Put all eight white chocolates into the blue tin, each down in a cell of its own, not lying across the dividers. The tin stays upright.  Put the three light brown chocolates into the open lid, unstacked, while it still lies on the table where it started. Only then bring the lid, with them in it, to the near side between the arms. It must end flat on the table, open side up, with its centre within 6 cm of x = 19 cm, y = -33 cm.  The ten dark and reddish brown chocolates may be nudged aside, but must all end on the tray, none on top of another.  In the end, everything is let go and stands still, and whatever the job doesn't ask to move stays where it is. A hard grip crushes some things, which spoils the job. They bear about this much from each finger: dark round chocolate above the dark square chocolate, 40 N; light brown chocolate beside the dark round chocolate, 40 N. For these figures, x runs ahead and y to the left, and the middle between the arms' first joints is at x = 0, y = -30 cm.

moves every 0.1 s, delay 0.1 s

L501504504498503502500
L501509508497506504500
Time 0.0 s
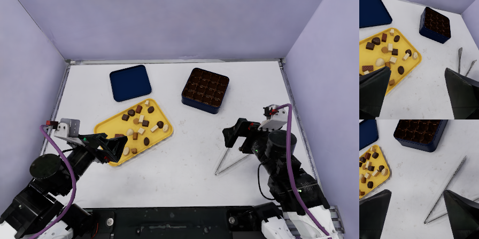C564 R545643313477546586593536506086 L449633305537522590587459475086

L504521520493515510460
L508529528491524515460
L513534537490534520467
L518531540492542522494
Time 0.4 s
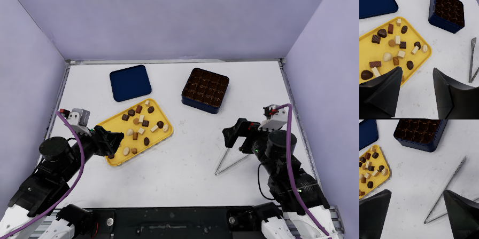C564 R545643313477546586593536506086 L447644312539539583590464475047

L518528542495546523500
L515528541497547525500
L511532542499545527500
L507539541498543528500
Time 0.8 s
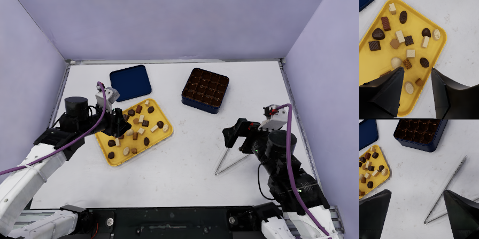C564 R545643313477546586593536506086 L450659328553563558583479448043

L502542535499537527500
L499541529499532525500
L498535517501524518500
L501530511502518513500
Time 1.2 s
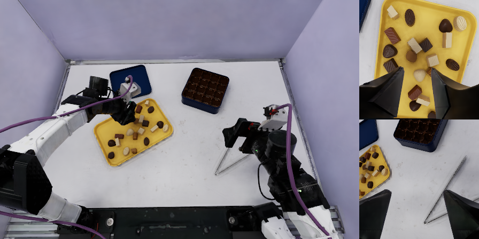C564 R545643313477546586593536506086 L449674342550578537565494425043

L503522504502512507500
L506515503502508504500
L506506503503505502500
L506501504503504501500
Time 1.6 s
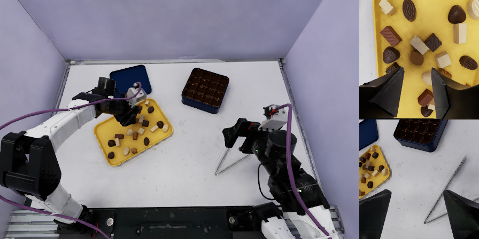C564 R545643313477546586593536506086 L448682343547583532558498418043

L506499503503503500500
L506500501502503500500
L506500501502503500500
L506500500501503500500
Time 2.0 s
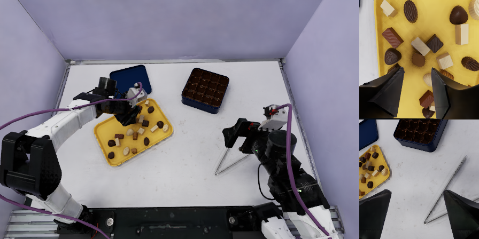C564 R545643313477546586593536506086 L449682344546583532557500418043

L505500500
L503500500
hold
hold
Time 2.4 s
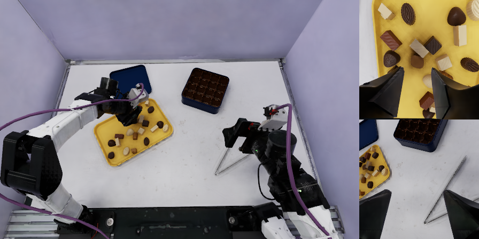C564 R545643313477546586593536506086 L450683343547583532555501417043

hold
L501498501
L501498501
L501498501
L501498501
L501498501
L501498501
L501506501501499499500
L501514501
L501521501
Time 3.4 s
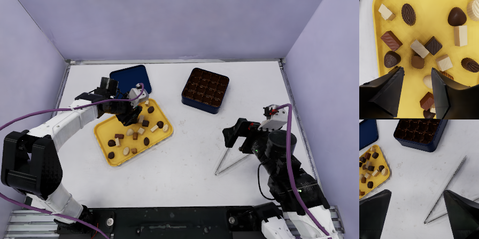C564 R545643313477546586593536506086 L450683344547582533555502417043

L500529499
L500529497
L500526498
L500517498
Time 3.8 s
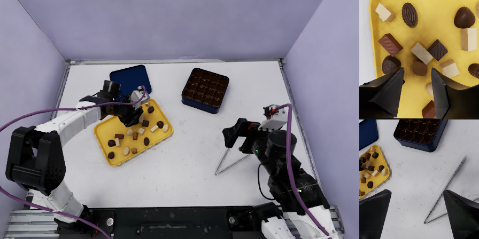C564 R545643313477546586593536506086 L450689345547582533555502417043

L500511497
L499507496
L499507494
L498507493
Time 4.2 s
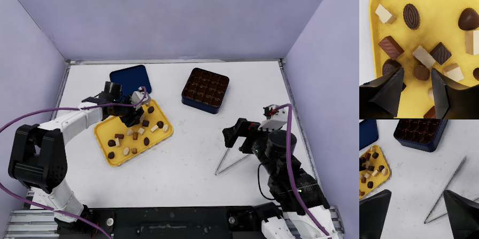C564 R545643313477546586593536506086 L450690346547581534555503417043

L498507492
L499506493
L499503496
hold
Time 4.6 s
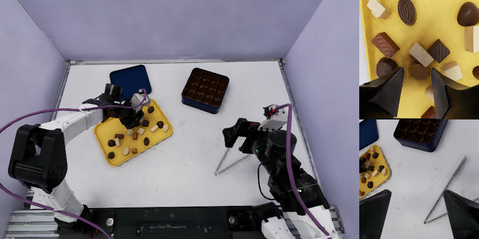C564 R545643313477546586593536506086 L450692345547582532555502417043

hold
hold
hold
hold
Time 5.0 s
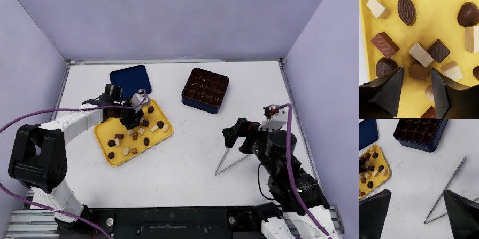C564 R545643313477546586593536506086 L450693345547582533556501417043

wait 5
L500498500500499500494
L500498500500499500494
L500499500500499500488
L500498501501500500488
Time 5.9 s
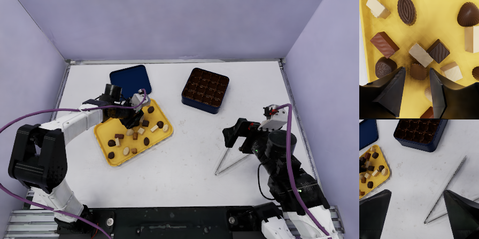C564 R545643313477546586593536506086 L450693344547582533556501417037

L500499501501500500488
L500498501501500500488
L500498501501500500488
L500498501501500500494
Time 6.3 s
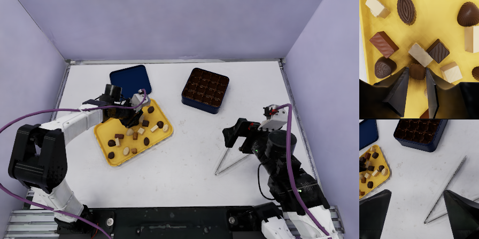C564 R545643313477546586593536506086 L450693344547582533556501417026

L500498501501500500494
L500490502503500500494
L501482504505500499504
L501464507509500498500
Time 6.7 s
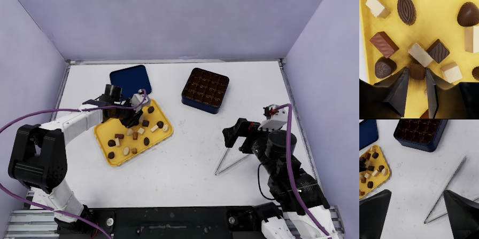C564 R545643313477546586593536506086 L450692344547582533556501417026

L502448510514500497500
L497446518513498497500
L491451526510495498500
L477468547502490500500
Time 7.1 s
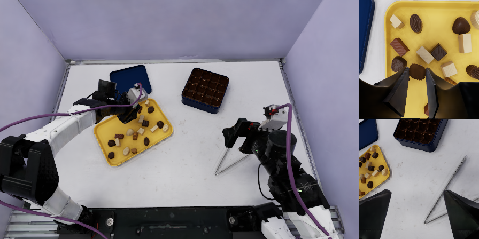C564 R545643313477546586593536506086 L451679347549576543557510418026

L465480564495486501500
L451497573489483502500
L444518565483482503500
L448538547480485503500
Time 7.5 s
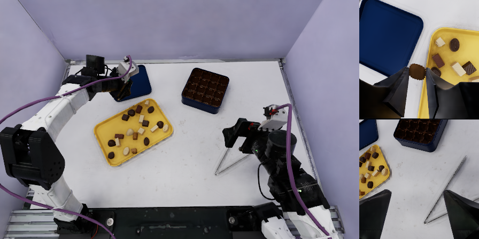C564 R545643313477546586593536506086 L442667370545572553566513426026

L454545537480487502500
L470548519484491502500
L482548507487494502500
L492542495490496502500
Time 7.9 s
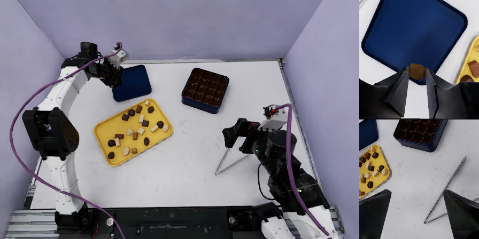C564 R545643313477546586593536506086 L429676385539578549574505433026

L496533497494498502500
L497532499495498502500
L498534501496498502500
L499534503497499502500
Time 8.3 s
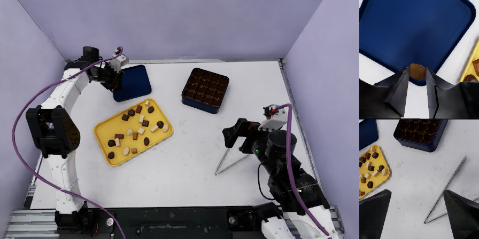C564 R545643313477546586593536506086 L428682384538580546575502434026

L499535502497499502500
L499530502497499502500
L499525501497499502500
L499520501498499502500
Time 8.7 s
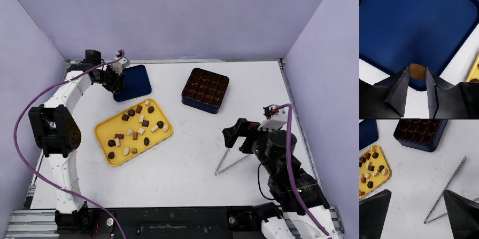C564 R545643313477546586593536506086 L428686384538580546576501435026

L499519501498499502500
L499519500497499502500
L499517500497499502500
L499516500497499502500
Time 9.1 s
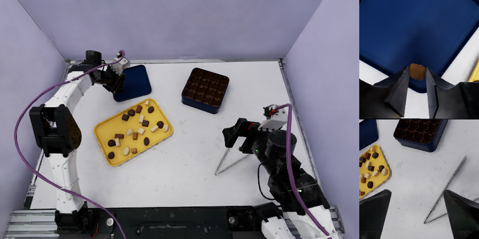C564 R545643313477546586593536506086 L428688384538580546576502435026

L500511500
L500502502
L500495503
L500493503
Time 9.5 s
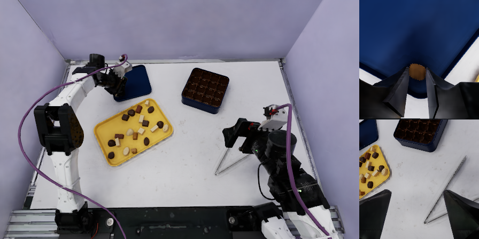C564 R545643313477546586593536506086 L428693383536583543576501435026

L500494503
L500495502
L500496501
L500498500
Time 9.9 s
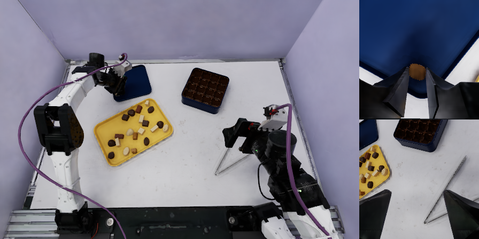C564 R545643313477546586593536506086 L428692384536582544576501435026

hold
hold
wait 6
L500499499500500500514
L500499499500500500512
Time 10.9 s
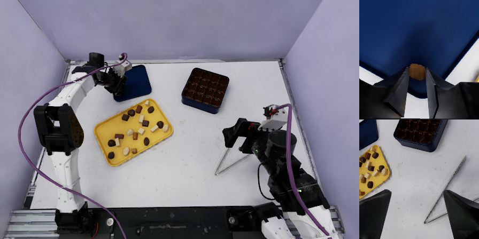C564 R545643313477546586593536506086 L428692384536582545576502435026

L500499499500500500510
hold
hold
hold
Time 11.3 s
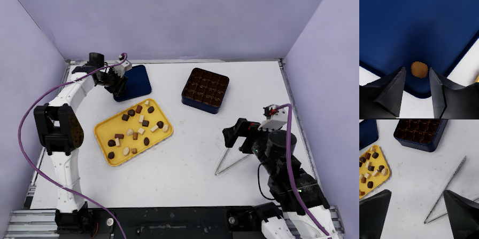C564 R545643313477546586593536506086 L428692384536582545576502435038

L500492500502500500500
L500484501503500500500
L500468503506500500500
L500452505510500499500
L505445498511498499500
L509443490511496500500
L520456468507489500500
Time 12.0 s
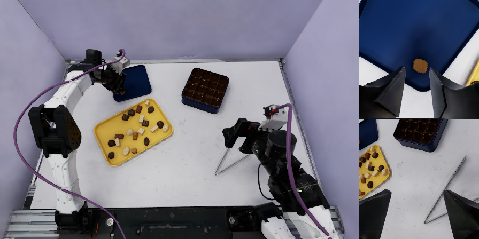C564 R545643313477546586593536506086 L428683384536580549577504436038

L529468454505482500500
L534481439502476500500
L533484437502471500500
L524485438503468499500
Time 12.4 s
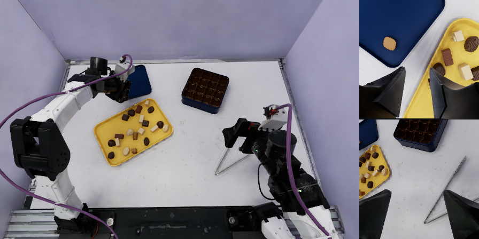C564 R545643313477546586593536506086 L439677365529581551584504446038

L517488437503465499500
L509494435502463498500
L506497434502463498500
L501503443501466497500
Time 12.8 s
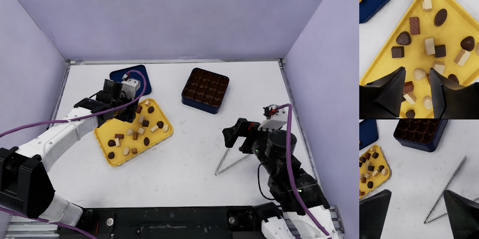C564 R545643313477546586593536506086 L448674340515583554595503469038

L497507451501469498500
L493516470501476499500
L490524482500481501500
L490525495500487502500
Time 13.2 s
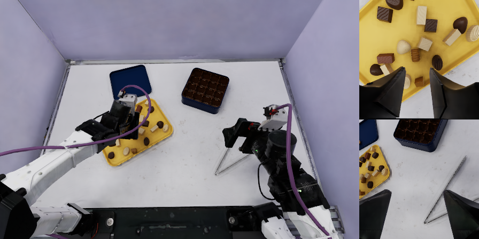C564 R545643313477546586593536506086 L450676325504583556600500492038

L492522504502491501500
L496515508503495501500
L496513507502497502500
L496510505501497502500
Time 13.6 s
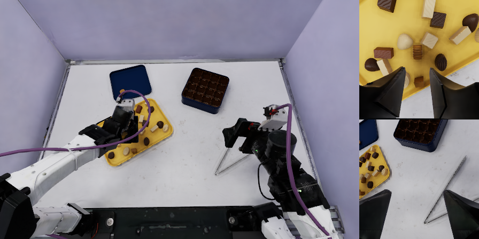C564 R545643313477546586593536506086 L449680323501583556600499499038

L495509505501497503500
L495509504501497503500
L494509504501498503500
L495509502500498503500
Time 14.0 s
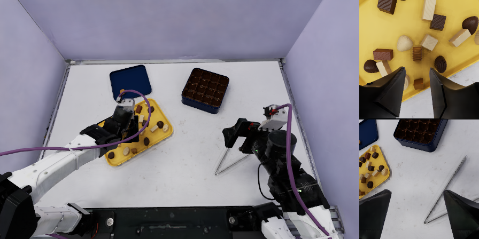C564 R545643313477546586593536506086 L449681324500582557600499500038

L496506501
L498502502
L499500501
hold
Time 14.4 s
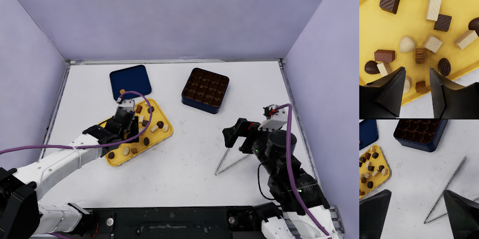C564 R545643313477546586593536506086 L448683324498582557600502501038

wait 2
L501507501
L503514502
L503521503
L503525503500501500500
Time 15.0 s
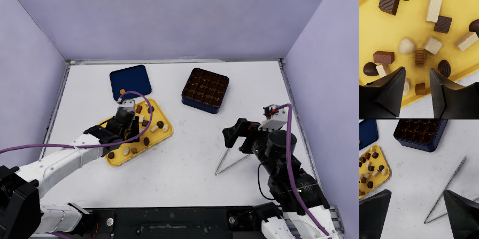C564 R545643313477546586593536506086 L448685325498582557600502502038

L504521504
L505516506
L505508506
L504502505
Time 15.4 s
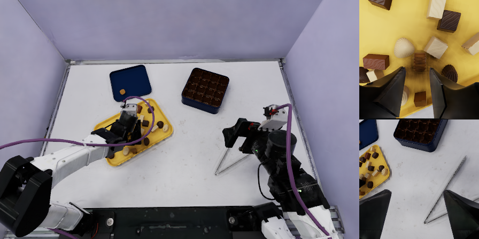C564 R545643313477546586593536506086 L449692325497583556600503502038

L503499503
L502499501
hold
hold
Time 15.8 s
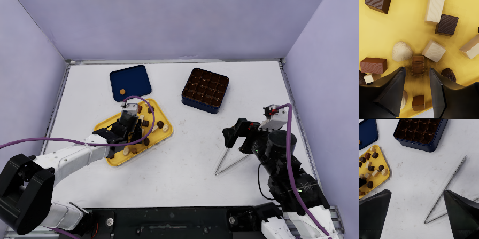C564 R545643313477546586593536506086 L449692326498582557600502502038

hold
L501500499500501500494
L501500499500501500494
L501500499500501500488
L501499500500501500488
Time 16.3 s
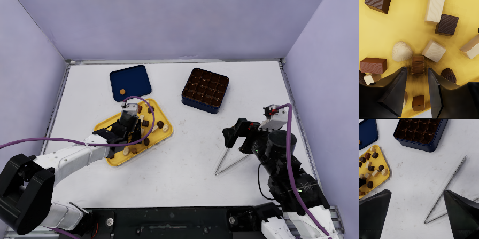C564 R545643313477546586593536506086 L449692326498582557600502502031

L501499500500501500488
L501499500500501500488
L501499500500501500489
L501499500500500500489
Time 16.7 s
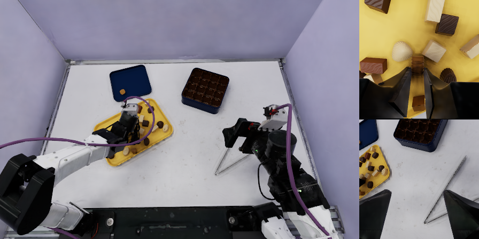C564 R545643313477546586593536506086 L449692326498582557600502502019

L501499500500500500494
L501499500500500500494
L502491502502500498494
L503483504505500497504
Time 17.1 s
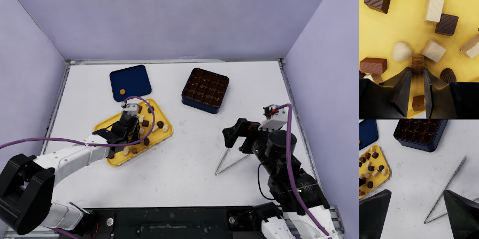C564 R545643313477546586593536506086 L449692326498582557600502501019

L505465507510500494500
L506447509515500492500
L505443519515500491500
L503449526512500493500
L500466551504500497500
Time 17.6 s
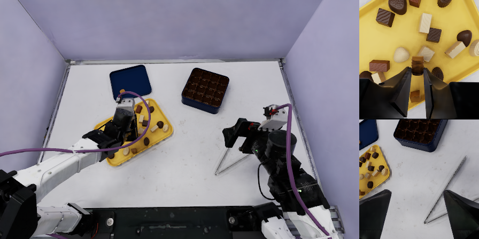C564 R545643313477546586593536506086 L451680329503574567600495500019

L498474574499500500500
L491487590494499503500
L486500587490501505500
L481508576488502506500
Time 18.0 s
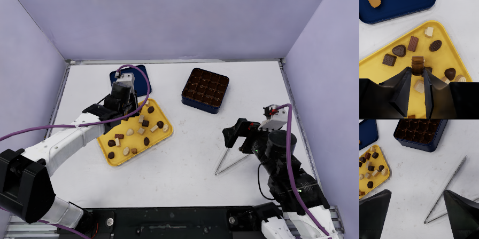C564 R545643313477546586593536506086 L451671353503572570600494502019

L479510570487502506500
L477517560488502505500
L476524553488502505500
L480534530489502504500
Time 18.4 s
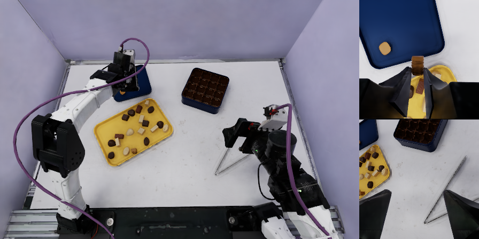C564 R545643313477546586593536506086 L446673380499576565600499503019

L485537515490502503500
L490533500492501501500
L494521501496501500500
L496514505
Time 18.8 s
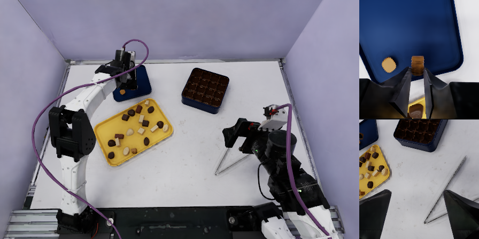C564 R545643313477546586593536506086 L442685385497582558600503502019

L496514506
L496518507
L496521506
L495519504
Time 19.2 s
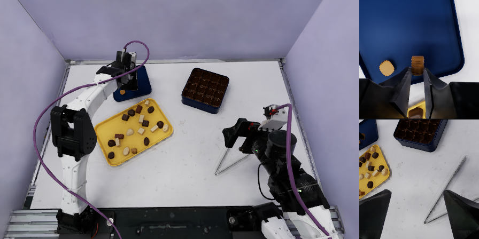C564 R545643313477546586593536506086 L442687386497581558600503501019

L495514503
L495509503
L495506503
L495506502
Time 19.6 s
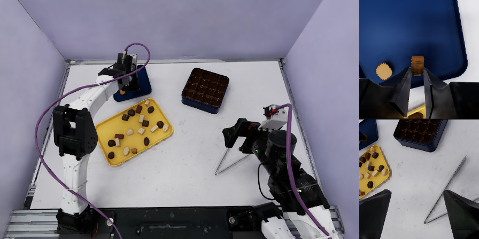C564 R545643313477546586593536506086 L442690387497582558600503501019

L495507502
L496507501
L497506501
L497504500
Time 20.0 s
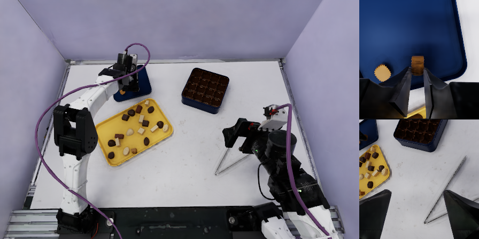C564 R545643313477546586593536506086 L442691387498581558600502500019

L498501500
hold
hold
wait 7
L500498500500500500514
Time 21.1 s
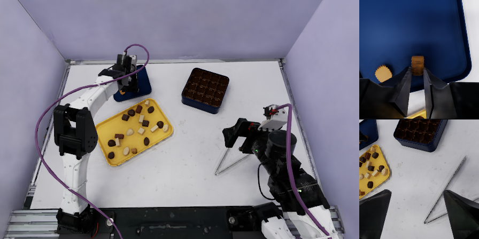C564 R545643313477546586593536506086 L441692387498582557600502501019

L500498500500500500512
L500498500500500500510
hold
hold
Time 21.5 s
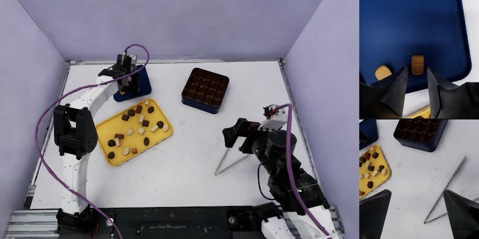C564 R545643313477546586593536506086 L441692387498582557600502501030

hold
R494503505500497499500 L500490501502500499500
R488505509500494498500 L501480503503500499500
R471512522499487495460 L501464504506500498500
R455517532500480493460 L501448505510500498500
R437520540501473491463 L491436495512499497500
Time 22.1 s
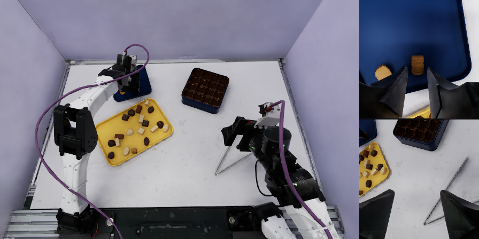C564 R542647316475550583594534509061 L441691387498582558600502501030

R426516544505469490491 L479428485514499497500
R417506543509467492494 L461430466515498498500
R412499541513467493500 L448435457516498498500
R409496535514467494500 L443446446515498499500
